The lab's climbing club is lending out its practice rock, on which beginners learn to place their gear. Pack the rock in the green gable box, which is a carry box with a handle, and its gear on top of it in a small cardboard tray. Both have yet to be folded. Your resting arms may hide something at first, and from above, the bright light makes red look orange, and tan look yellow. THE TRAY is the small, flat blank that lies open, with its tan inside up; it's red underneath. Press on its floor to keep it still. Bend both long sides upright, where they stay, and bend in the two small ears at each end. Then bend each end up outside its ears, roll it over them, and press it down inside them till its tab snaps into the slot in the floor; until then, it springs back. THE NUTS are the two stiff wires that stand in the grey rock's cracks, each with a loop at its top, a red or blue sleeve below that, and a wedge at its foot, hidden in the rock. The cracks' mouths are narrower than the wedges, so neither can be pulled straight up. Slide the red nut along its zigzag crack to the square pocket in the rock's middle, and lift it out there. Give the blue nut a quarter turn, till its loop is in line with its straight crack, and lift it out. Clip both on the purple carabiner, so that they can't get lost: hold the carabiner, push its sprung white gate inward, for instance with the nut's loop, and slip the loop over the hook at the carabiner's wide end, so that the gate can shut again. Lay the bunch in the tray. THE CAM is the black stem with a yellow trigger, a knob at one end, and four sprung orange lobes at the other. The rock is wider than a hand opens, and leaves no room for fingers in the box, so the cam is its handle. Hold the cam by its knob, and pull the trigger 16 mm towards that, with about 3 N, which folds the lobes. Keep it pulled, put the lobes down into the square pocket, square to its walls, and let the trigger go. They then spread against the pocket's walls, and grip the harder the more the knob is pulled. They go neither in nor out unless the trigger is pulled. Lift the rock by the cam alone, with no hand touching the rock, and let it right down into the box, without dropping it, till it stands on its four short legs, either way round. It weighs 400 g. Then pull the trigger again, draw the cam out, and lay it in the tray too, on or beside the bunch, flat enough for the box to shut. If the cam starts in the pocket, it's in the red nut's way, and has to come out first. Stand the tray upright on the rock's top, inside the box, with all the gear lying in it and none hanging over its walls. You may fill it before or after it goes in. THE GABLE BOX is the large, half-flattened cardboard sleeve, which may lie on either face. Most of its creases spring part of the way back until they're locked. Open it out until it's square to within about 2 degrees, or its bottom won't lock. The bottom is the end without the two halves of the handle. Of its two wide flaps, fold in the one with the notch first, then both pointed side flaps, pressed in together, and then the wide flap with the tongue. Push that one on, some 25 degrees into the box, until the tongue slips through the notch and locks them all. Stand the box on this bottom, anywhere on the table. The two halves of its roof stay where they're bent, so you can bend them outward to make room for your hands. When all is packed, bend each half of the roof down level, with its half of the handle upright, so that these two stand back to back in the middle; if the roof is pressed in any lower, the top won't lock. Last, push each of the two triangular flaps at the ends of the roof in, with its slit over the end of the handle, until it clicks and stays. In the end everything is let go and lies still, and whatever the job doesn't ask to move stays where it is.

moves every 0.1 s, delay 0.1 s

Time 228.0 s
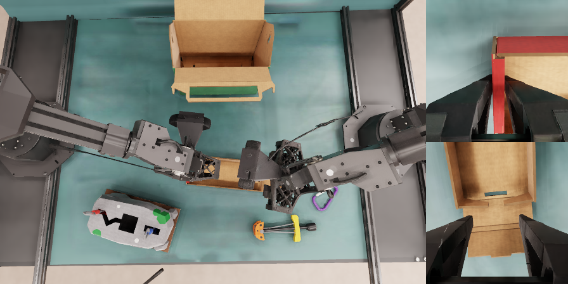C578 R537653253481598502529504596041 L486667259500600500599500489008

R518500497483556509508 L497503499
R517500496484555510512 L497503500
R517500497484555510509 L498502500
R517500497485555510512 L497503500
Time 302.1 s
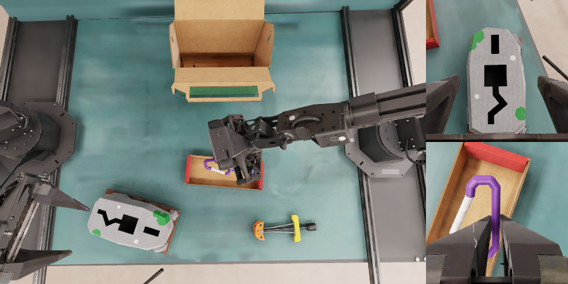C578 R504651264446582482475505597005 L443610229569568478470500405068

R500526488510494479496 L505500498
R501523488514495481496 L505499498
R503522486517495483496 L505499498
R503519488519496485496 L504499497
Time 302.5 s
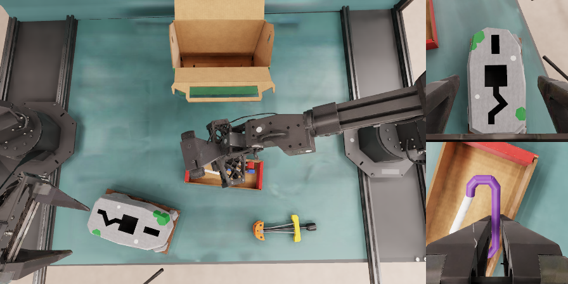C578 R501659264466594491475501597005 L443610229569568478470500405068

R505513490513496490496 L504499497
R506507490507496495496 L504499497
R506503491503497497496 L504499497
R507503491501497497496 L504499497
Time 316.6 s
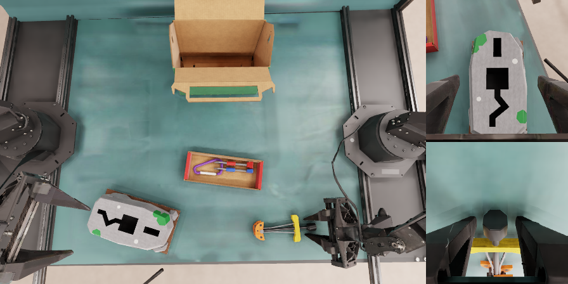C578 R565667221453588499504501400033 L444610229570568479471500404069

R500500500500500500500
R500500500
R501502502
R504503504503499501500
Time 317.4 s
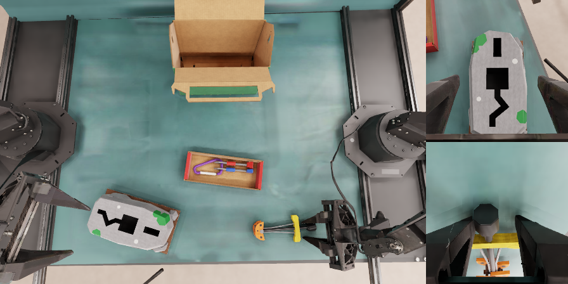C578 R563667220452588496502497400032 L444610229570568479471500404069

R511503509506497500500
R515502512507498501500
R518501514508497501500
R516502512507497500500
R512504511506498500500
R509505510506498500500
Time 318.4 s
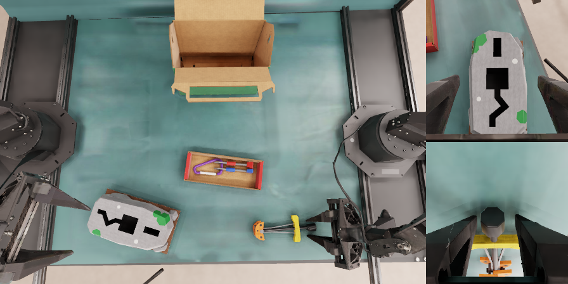C578 R566666221452588498503499400032 L444610229570568479471500404069

R504504507504499500500
R504504507504499500500
R505504507504499500500
R505504508504499500500
R505504508505499500500
R505504508505499500500
R505504507505499500500
R505504507505499500500
R505504507504499500500
R505504507504499500500
R505504507504499500500
R505504507505499500500
R505504507505499500500
R505504508505498500500
R505504507504498500500
R505504507504499500500
R505504508505499500500
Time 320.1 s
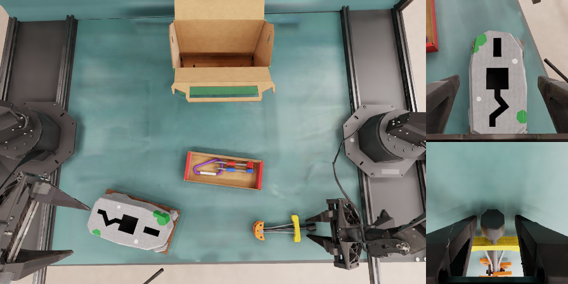C578 R566667221452588498503499400032 L444610229570568479471500404069

R505504508505498500500
R505504508505499500500
R506504508505499500500
R506504508505499500500
R505504508505499500500
R505504507505498500500
R505504507504498500500
R505504507504498500500
R506504508505499500500
R505504508505499500500
R506504508505499500500
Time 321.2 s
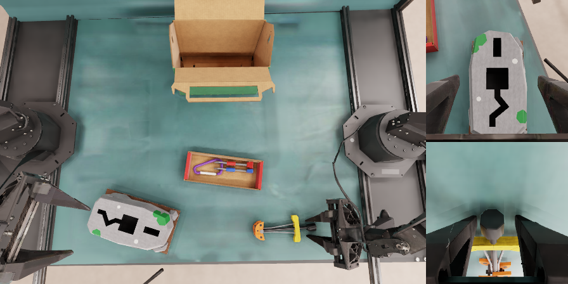C578 R566667221452588498503499400032 L444610229570568479471500404069

R506504507505499500500
R505504507505498500500
R505504507505498500500
R507505505503499499468
R508506503501499499468
R507505503501498499482
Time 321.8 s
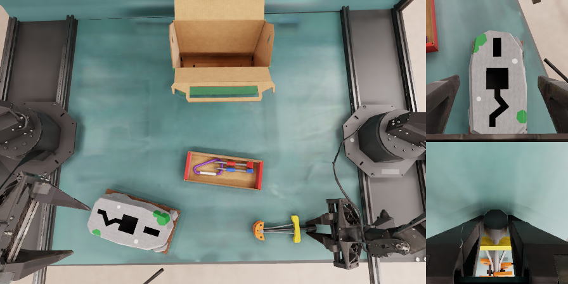C578 R566667221452588498502499400019 L444610229570568479471500404069

R507504503502498500483
R507505505504498500483
R507505507505498500483
R507505508505498500490
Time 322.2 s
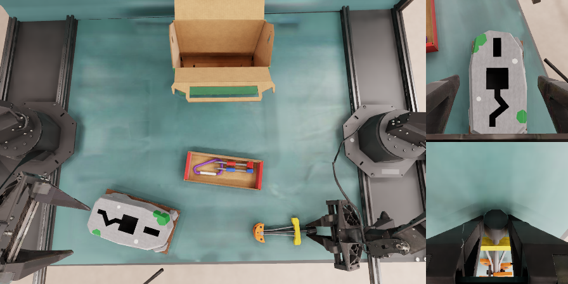C578 R566667219452588496502496400018 L444610229570568479471500404069

R507505508505498500490
R507505508505498500490
R506505507505498500490
R506505507505498500490
R507505508505498500490
R507505507505498500490
R506505507505498500490
R507505508505498500490
R507505508505498500490
R506505507505498500490
R506505507505498500490
R507505508505498500490
R507505508505498500490
R507505508505498499490
R507505508505498500490
R507505507505498500490
R506505507505498500490
R507505507505499500490
R507505507505499500490
R507505507505498500490
R507505507504498500490
R506505507504498500490
R506498505504498500490
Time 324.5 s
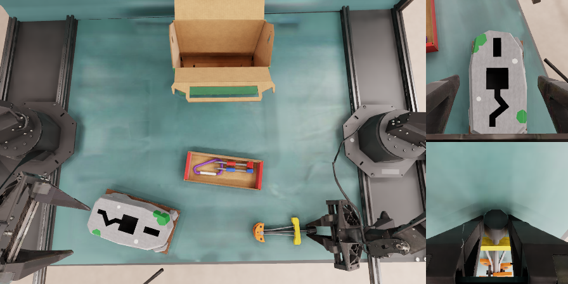C578 R566667219452588496502496400018 L444610229570568479471500404069

R506492503503498500490
R501469503501502501490
R496449503498506501490
R485446505492515503490
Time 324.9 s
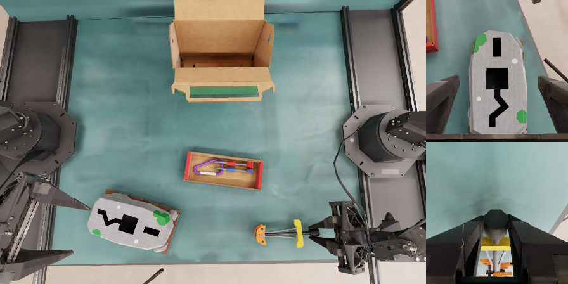C578 R565659218452587494501494400018 L444610229570568479471500404069

R475454507487524503490
R470464509485528503490
R468468508484529504490
R469470508484528504490
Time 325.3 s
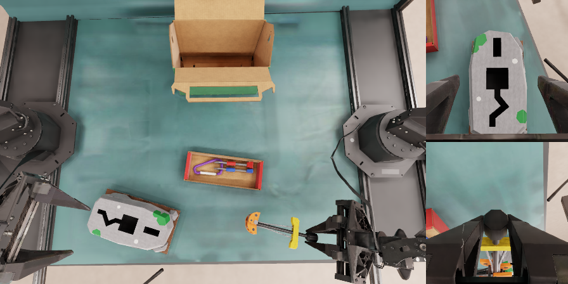C578 R555642220446584493473474407018 L444610229570568479471500404069

R468470507483528505490
R467474508484528504490
R467477507484527504490
R467478507484527504490
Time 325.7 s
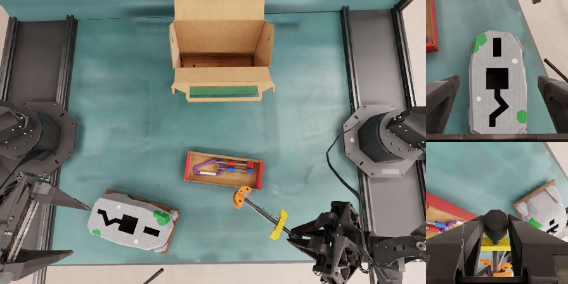C578 R542631222438578494445451432018 L444610229570568479471500404069

R467477507483527504490
R467475506482527504490
R466475507481527505490
R466475506481526505490
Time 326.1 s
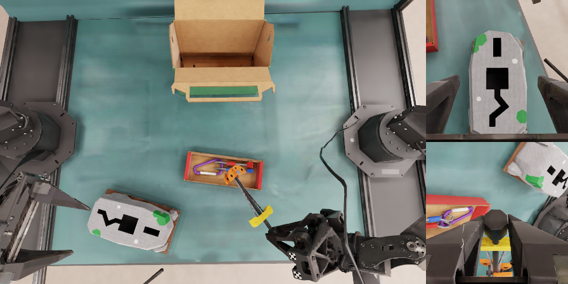C578 R528621225431573498431434470018 L444610229570568479471500404069

R466476505481525506490
R466477505480525506490
R465477504479525506490
R464477503478525506490
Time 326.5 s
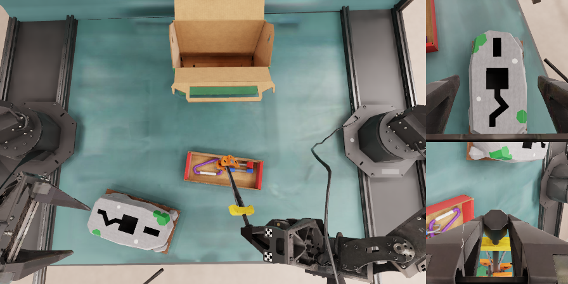C578 R515611227425566502434426513018 L444610229570568479471500404069

R464478503478524507490
R464479502478524508490
R463482500478523508490
R462483499477522508490
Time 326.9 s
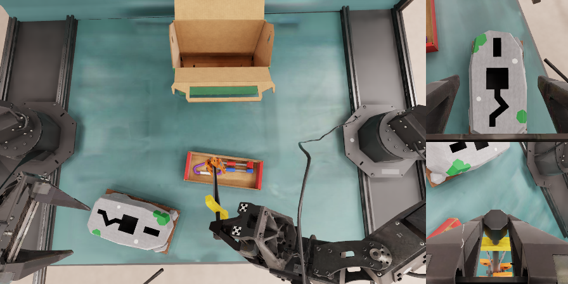C578 R500602230420560507453430554018 L444610229570568479471500404069

R462484498477522508490
R461486497476521509490
R461488496476521510490
R459492494476520510490
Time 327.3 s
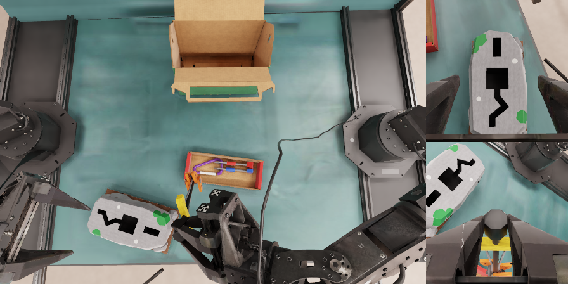C578 R485596230416553512480449584018 L444610229570568479471500404069

R458494493476520510490
R456500491475519511490
R455505490475518512490
R451516492479515510490
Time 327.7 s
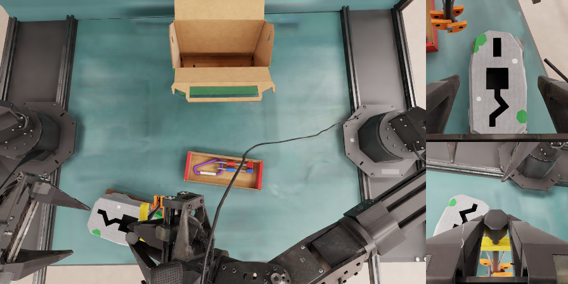C578 R468595230413546518509480598018 L444610229570568479471500404069

R448524494484511508490
R468517496492506504490
R488507496497502501490
R502496493
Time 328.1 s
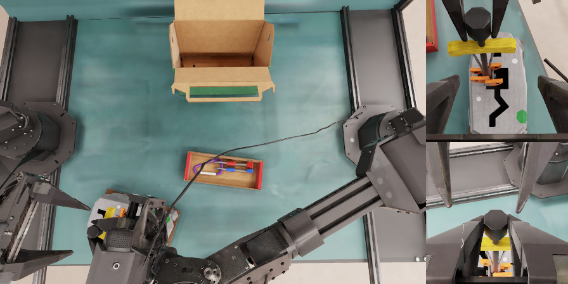C578 R452603231412542521523499597018 L444610229570568479471500404069

R505495489
R506503489502499499490
R505510489503499498490
R506509489503499498490
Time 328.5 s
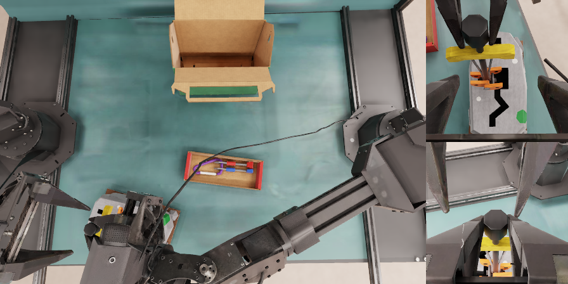C578 R451603231412542521524500597018 L444610229570568479471500404069

R506506490
R507502489
R507502490
R507501490
R507501490
R507501490
R507501490
R507501490
R507500491
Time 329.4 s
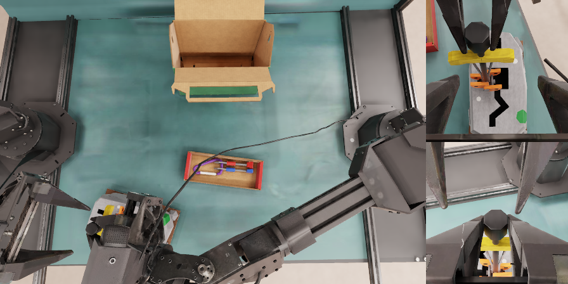C578 R451605231412543522524498597018 L444610229570568479471500404069

R505500492
R503498497
R501497500
R501497501
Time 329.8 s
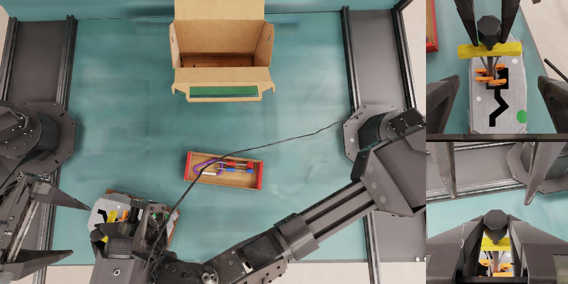C578 R453606228413544522523497597018 L444610229570568479471500404069

R501497501
R501497501
R501497501
R501497501
R501497500
R501497500
R501497500
R501497500
R501496500
R501496500
R501496500
R501496500
R501496500
R501496500
R500496500
R500495500
R500494499
R498493495498502502490 L505509499
R496495492497504502490 L509516499501499500500
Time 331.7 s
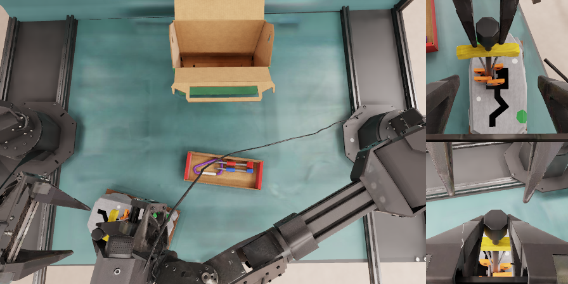C578 R453606229413544522523497597018 L444610229570568478471500404069

R495497489497505503490 L512519501
R496503490498503501490 L509514503501497500500
R497504494 L508512502
R497504498 L507511499
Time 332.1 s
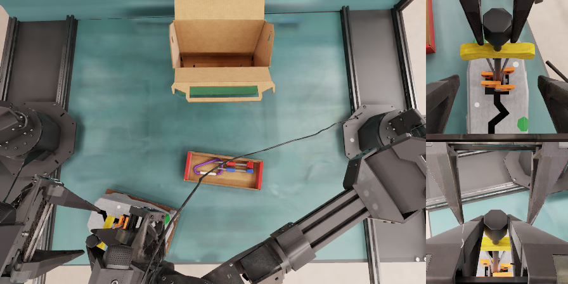C578 R452604226413542525528500596018 L447614228571568479472500404069

R497504499 L507511499
R498505499 L506509500
R498506499 L506509501
R498506499 L506509500
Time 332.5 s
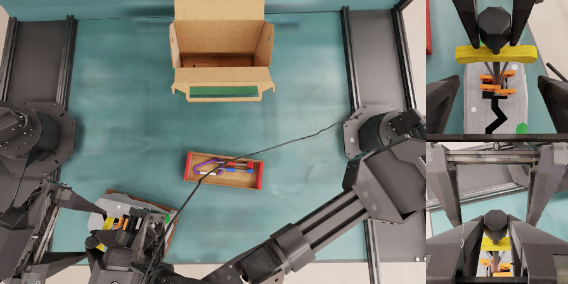C578 R452604226413542525528501596018 L449617227571568479472500404069

R498506499 L504507501
R497506500 L503504502
R497505501 L502503503
R498501502 L502503503
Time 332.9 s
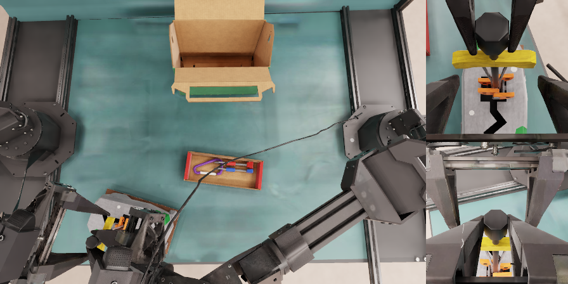C578 R452605226413542525528500596018 L449619226571568479472500404069

L501503503
L501502503
R499500501 L501503503
R499500501 L501502504
R499500501 L501502504
R499500501 L501501503
R499500501 L501502503
R498500502 L501501503
L501501503
L501501503
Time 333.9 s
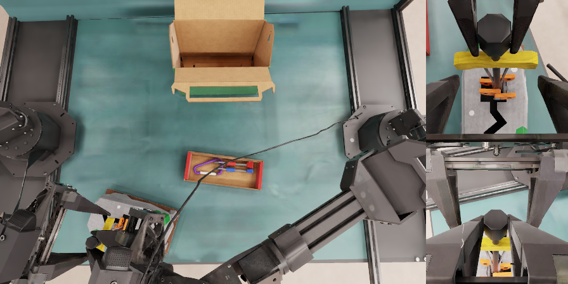C578 R451605226413542525528501596018 L450619226571568479472500404069

L501501503
L501501503
L501501503
L501501502
L501501502
hold
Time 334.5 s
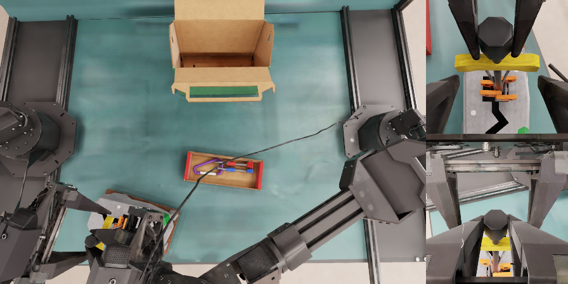C578 R451605226413542525528501596018 L450619227571568480473501404069

hold
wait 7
R499499502499499500490
R498497503499497500490
R497497505
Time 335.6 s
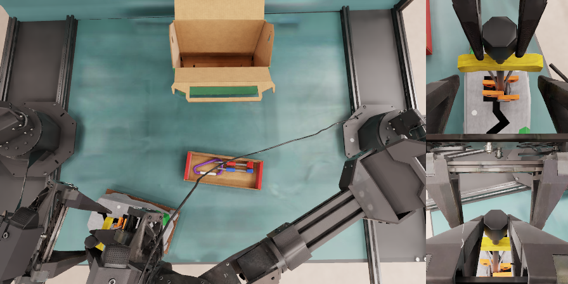C578 R451605226413542524527501596018 L450619227571568480473501404069

R499498507
R500499506
R501503503
R501502502
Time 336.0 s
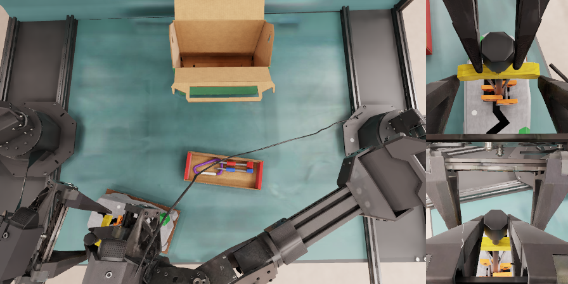C578 R450607226412543522525500597018 L450619227571568480473501404069

R501502503
R501503503
R501504504
R500500500500500500490
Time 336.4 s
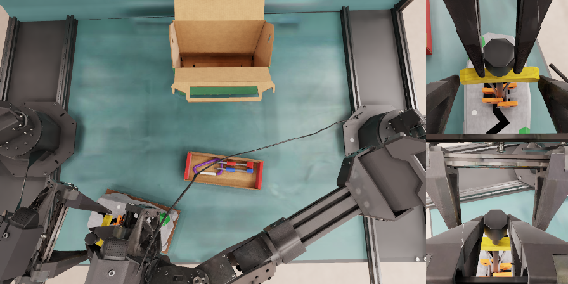C578 R449608226412542522524500597018 L450619227571568480473501404069

hold
hold
hold
hold
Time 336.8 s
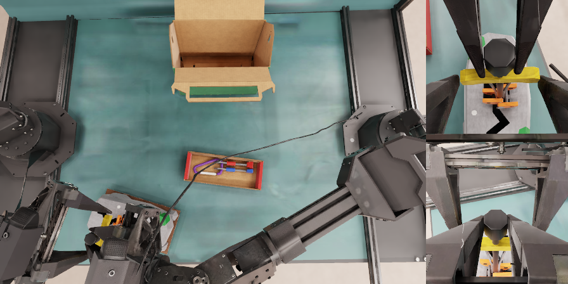C578 R449608226412542522524501597018 L450619227571568480473501404069

R503501501500501499490
R506502501501502499490
R508503501501503498490
R510503501501503497490
R500500500500500500490
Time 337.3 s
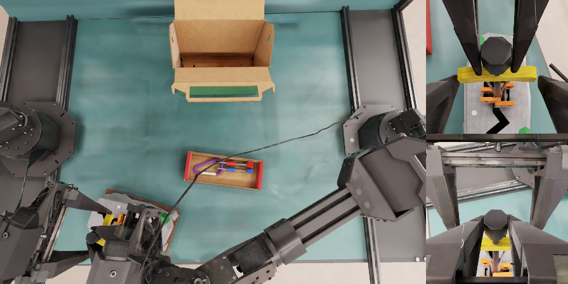C578 R450609227412542524526499597018 L450619227571568480473501404069

R500500500
hold
hold
hold
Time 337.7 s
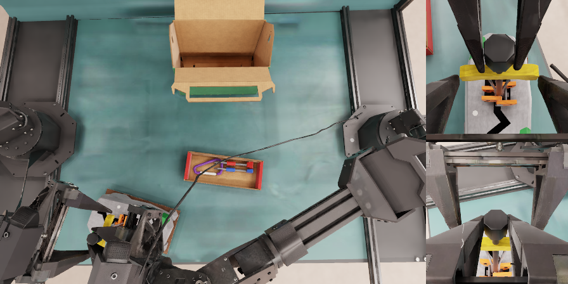C578 R450608226412542524526499597018 L450619227571568481473501404069

hold
R504501502500501498490
R507501503501502497490
R509502503501502495490
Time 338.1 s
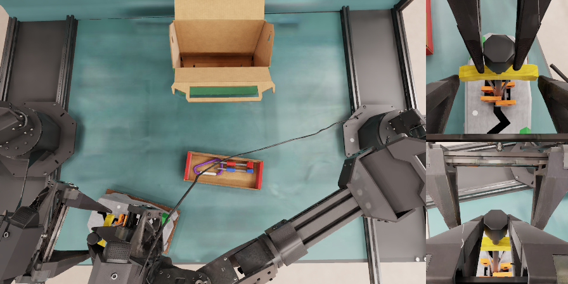C578 R450609227413542524526499597018 L450619227571568481473501404069

R500500500500500500490
R500500500500500500490
hold
hold
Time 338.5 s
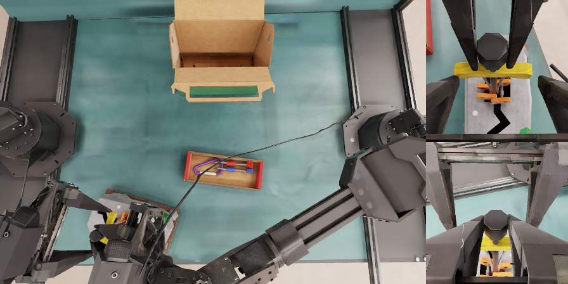C578 R451609228413543525527498596018 L450619227571568481473501404069

hold
hold
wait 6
R502498499500500498490
R504496499500500497490
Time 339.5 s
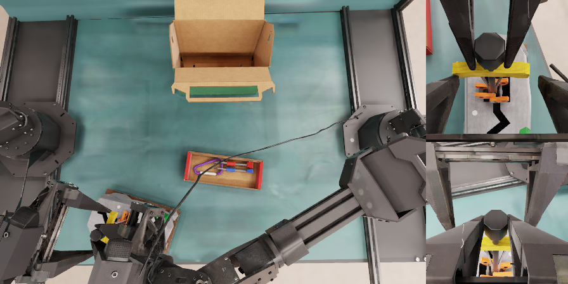C578 R451609228414544526527498596018 L450619227571568480473501404069

R505495498500500497490
R504497499
R503500500501500499490
R502504500
